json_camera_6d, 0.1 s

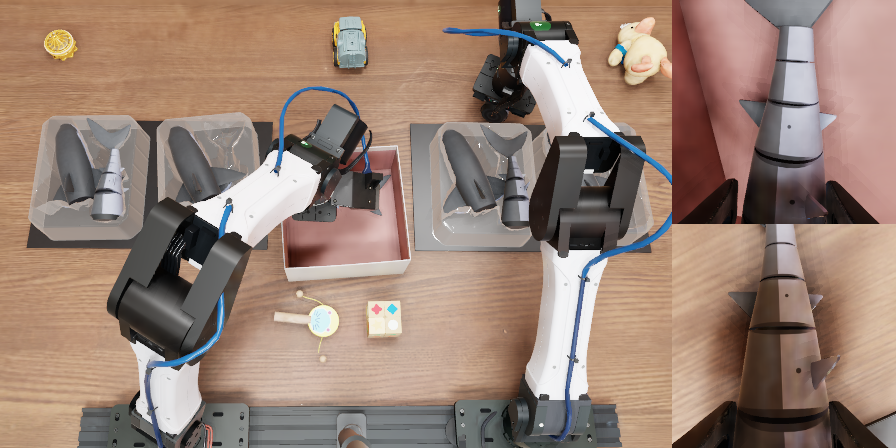R 290 -220 996, 11 9 99, 89 43 -14, 43. L -33 -49 932, -2 6 100, -3 100 -6, 43. Camera 907, 1 -31 -95
{"right": {"position": [0.290, -0.220, 0.996], "rotation": [0.433, -0.901, 0.037, 0.895, 0.425, -0.136], "gripper": 0.043}, "left": {"position": [-0.033, -0.049, 0.932], "rotation": [0.999, 0.032, 0.018, -0.031, 0.998, -0.061], "gripper": 0.043}}

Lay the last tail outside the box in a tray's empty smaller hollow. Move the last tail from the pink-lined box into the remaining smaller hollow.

{"right": {"position": [0.290, -0.221, 0.994], "rotation": [0.433, -0.901, 0.035, 0.895, 0.425, -0.135], "gripper": 0.000}, "left": {"position": [-0.033, -0.050, 0.932], "rotation": [0.999, 0.032, 0.016, -0.031, 0.998, -0.060], "gripper": 0.000}}
